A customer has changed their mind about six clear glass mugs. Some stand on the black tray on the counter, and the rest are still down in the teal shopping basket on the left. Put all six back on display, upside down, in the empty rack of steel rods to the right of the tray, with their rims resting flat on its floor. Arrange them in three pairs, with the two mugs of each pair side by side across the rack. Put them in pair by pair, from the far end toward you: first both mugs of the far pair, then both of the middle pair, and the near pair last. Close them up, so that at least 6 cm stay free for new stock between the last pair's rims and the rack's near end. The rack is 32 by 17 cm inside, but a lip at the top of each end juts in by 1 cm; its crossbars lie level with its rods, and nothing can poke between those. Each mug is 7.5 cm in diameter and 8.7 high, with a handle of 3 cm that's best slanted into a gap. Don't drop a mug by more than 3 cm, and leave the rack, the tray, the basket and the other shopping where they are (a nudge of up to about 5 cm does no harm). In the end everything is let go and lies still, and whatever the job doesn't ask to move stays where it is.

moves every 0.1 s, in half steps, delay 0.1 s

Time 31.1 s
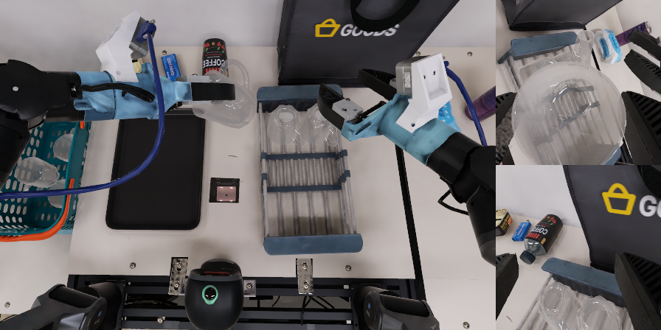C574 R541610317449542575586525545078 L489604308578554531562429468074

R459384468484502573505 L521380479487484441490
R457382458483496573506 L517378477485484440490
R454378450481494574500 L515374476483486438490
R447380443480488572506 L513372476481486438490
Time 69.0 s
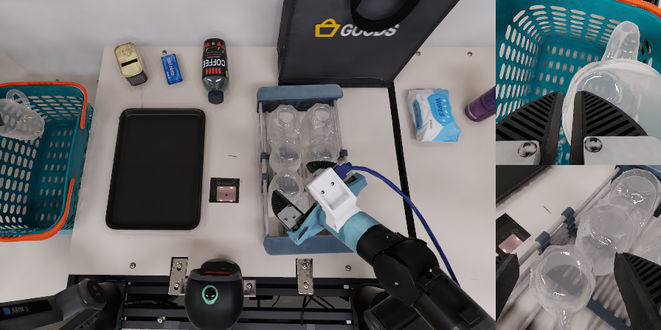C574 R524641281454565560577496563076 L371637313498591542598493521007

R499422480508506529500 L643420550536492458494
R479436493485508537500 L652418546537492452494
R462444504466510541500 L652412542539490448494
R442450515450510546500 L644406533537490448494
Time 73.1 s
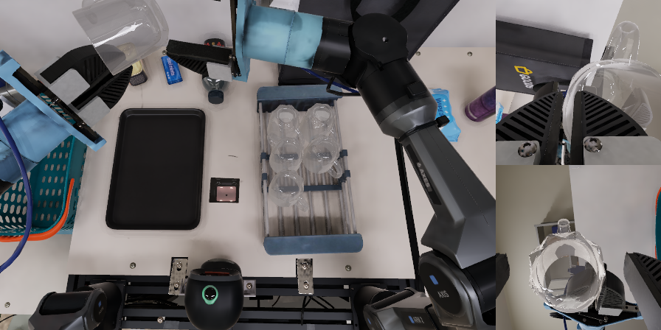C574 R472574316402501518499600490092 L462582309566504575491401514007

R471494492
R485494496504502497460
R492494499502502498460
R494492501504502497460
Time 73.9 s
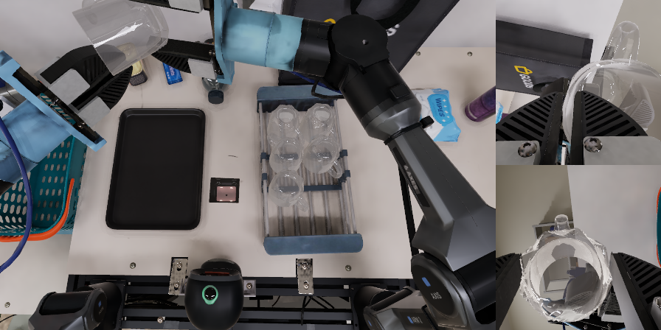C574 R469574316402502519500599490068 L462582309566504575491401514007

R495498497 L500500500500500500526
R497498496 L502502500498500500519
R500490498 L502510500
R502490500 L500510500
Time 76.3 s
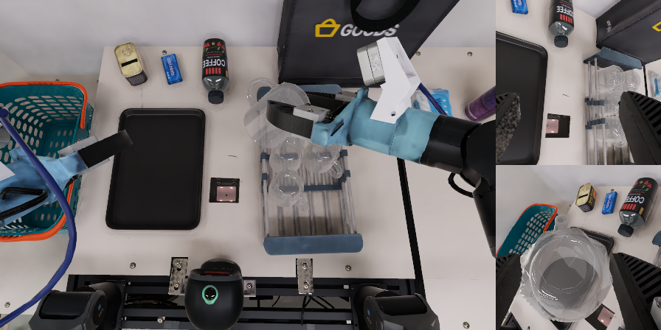C574 R517601299426550545567554551068 L448603287542565564584446500078

R600606427527492433490 L406464508528494565512
R596608425523490434490 L402450510530492564507
R583596433516490443490 L413442511531490556500
R570584441511492450490 L425442509527490547500
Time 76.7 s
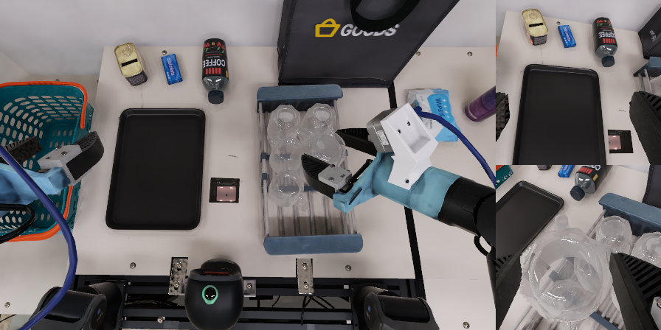C574 R533616287444565551577518561068 L434597287517565574598480496093

R548560458505494465490 L445454508521490531500
R534542473502498475490 L461466508515492520500
R520526487500500488490 L481482507508496511500
R513516494499502494490 L489490506505498505500
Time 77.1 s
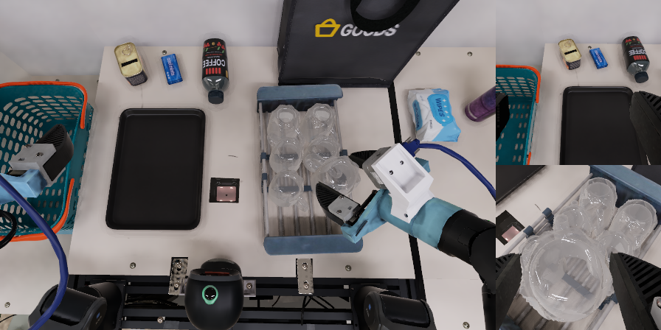C574 R540625280455573552576500565068 L425590288502559581600499498093

R510510499 L495494505
R508508501 L497496505
R508508501 L499496504
R508508501 L501496504
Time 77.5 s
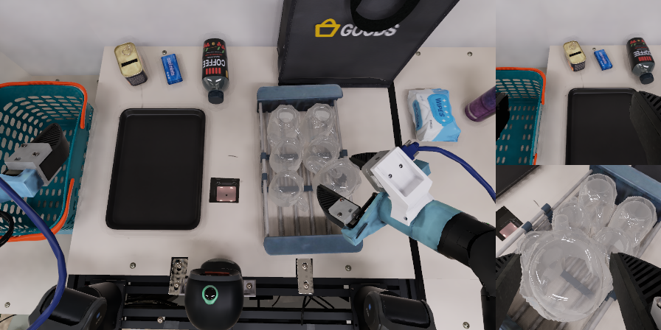C574 R541625280456573552576500565068 L424590288501558581600500498093

R508506501 L501496504
R506504501 L501496504
L501496504
L503498504
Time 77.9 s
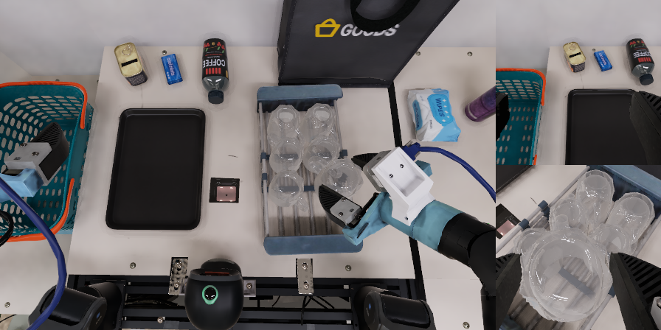C574 R542626280457574552576499565068 L424590288501558582600500498093

hold
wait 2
R498506500
R498512500502500502490
R496534499503500504490
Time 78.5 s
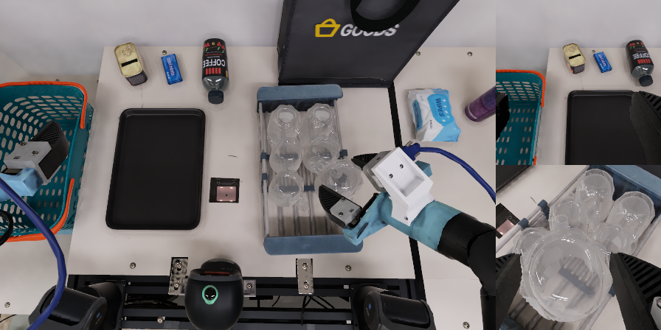C574 R542627279457574552577500564068 L424589288502557582600500498093

R494550499505498505490
R494562503505498505490
R497566505505500505490
R497570507
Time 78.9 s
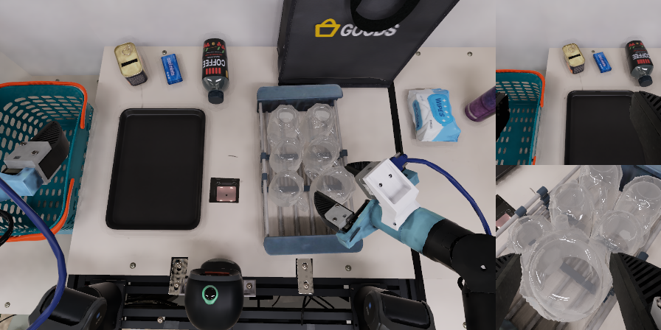C574 R541636278455573552576501565068 L424589288502557582600500498093

R499574506
R499566508
R501554508
R502536512
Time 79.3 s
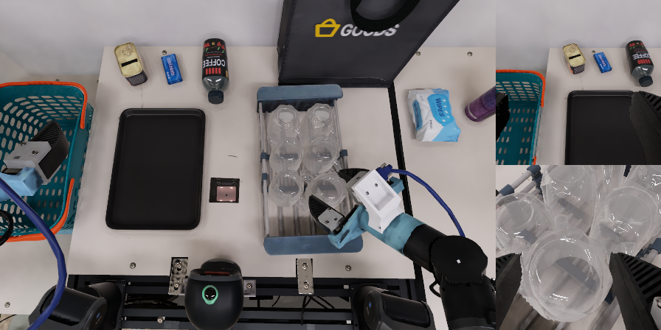C574 R541648279455571553577500564068 L424589288501557582600500498093

R500526516
R500520514
R498516510
R494512503
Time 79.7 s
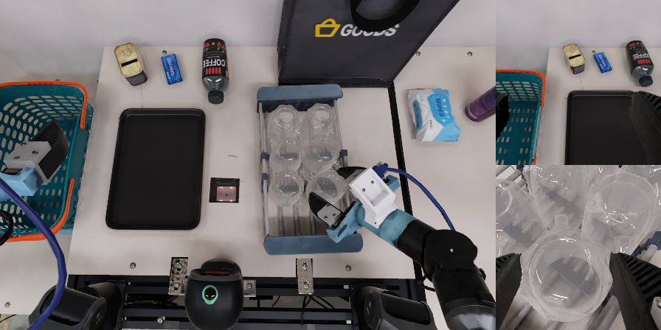C574 R543652282456571554577499564068 L424589288501557582600500498093

R496512499
R497512496
R497512496
R497510494494500501514
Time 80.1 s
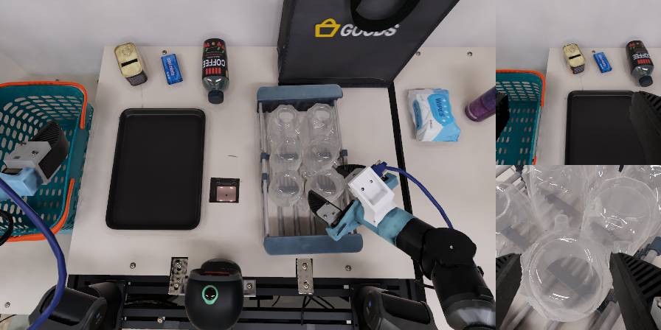C574 R542653282455570555576498565068 L424589288501557582600500498093

R497508494494500501507
R497506494494500503506
R499506494
R501500494500500500500
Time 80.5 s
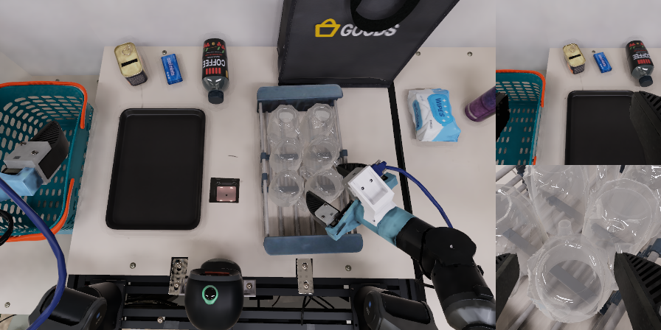C574 R542652283454570555576499564076 L424589288501557582600500498093

R503496493504500497500
R504476489515502494500
R504460485525502492500
R505438481539504488500
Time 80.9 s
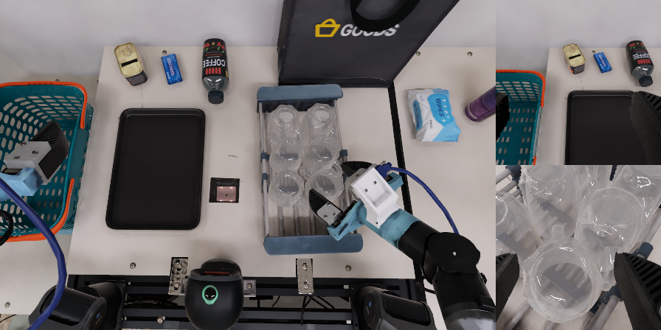C574 R543649283458567561578493562076 L424589288501557582600500498093

R505424481547506487500
R501410482545504489500
R500402484539504492500
R497396494512500500510
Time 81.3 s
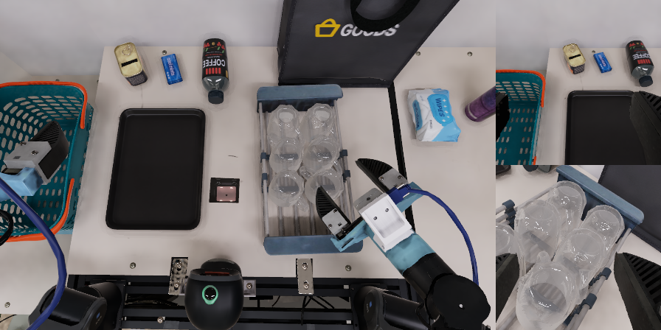C574 R545634281465550580579470553076 L424589288501557582600500498093

R492392501487498510510
R508406511462504518512
R523426517444512520507
R539454517440520519506
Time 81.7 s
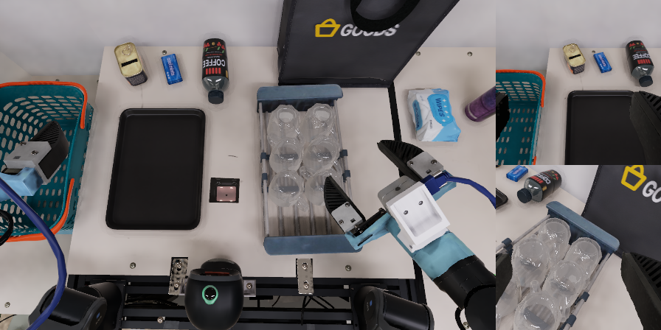C574 R547612284465553577582478552090 L424589288501557582600500498093

R548472513442524515500
R539492506455520509500
R529504502468514505500
R514510498482506503500
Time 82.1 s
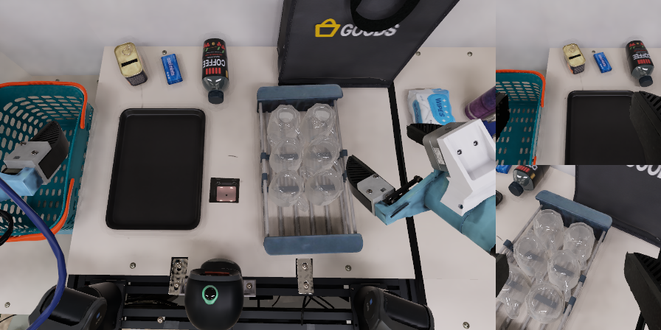C574 R553606286470567568589495545092 L424589288501557582600500498093

R503512495488502502500
R499512496492500501500
R499512496492498501500
R497510496494498499500
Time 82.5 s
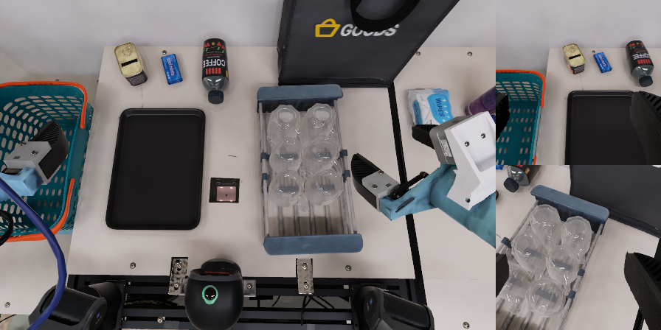C574 R554607286471569566590497543092 L424589288501557582600500498093

R497510496494498499500
R500508498
R498506498
R498504498
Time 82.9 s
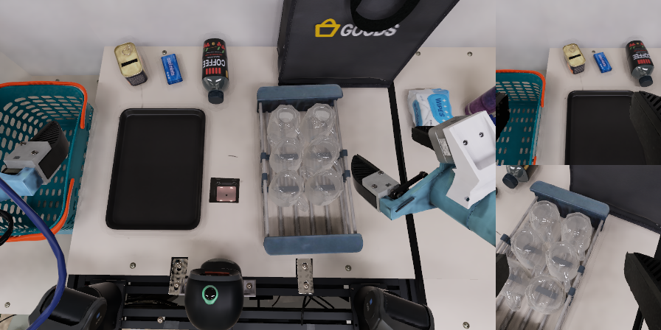C574 R554608286471570565590498543092 L424589288501557582600500498093

hold
hold
hold
hold
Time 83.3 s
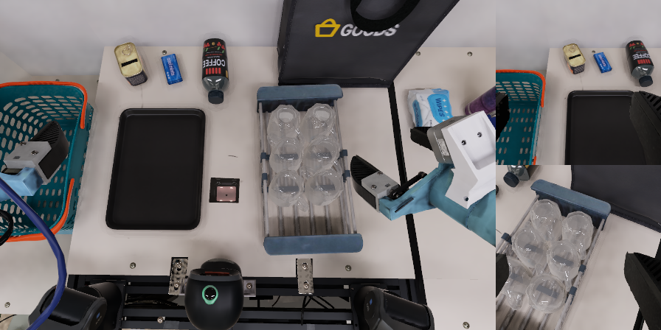C574 R554608286471571564590498543093 L424589288501557582600500498093

hold
hold
hold
hold
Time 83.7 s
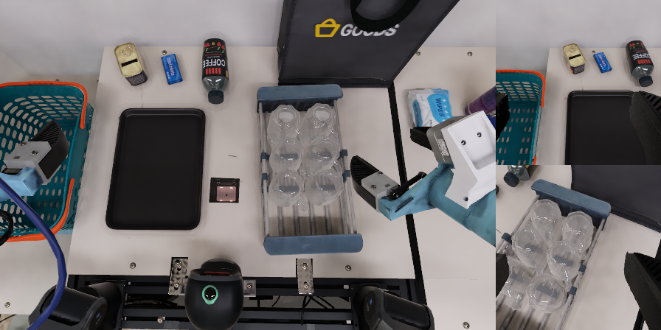C574 R554608286471571564590498543093 L424589288501557582600500498093

hold
hold
hold
hold
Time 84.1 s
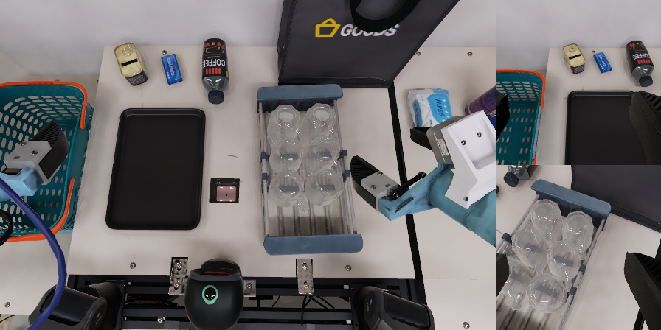C574 R554608286471571564590498543093 L424589288501557582600500498093

hold
hold
hold
hold
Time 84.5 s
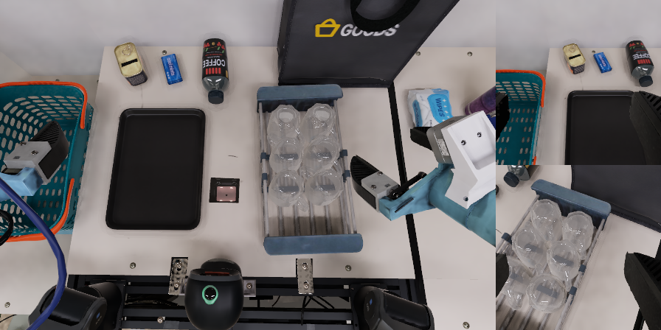C574 R554608286471571564590498543093 L424589288501557582600500498093

done
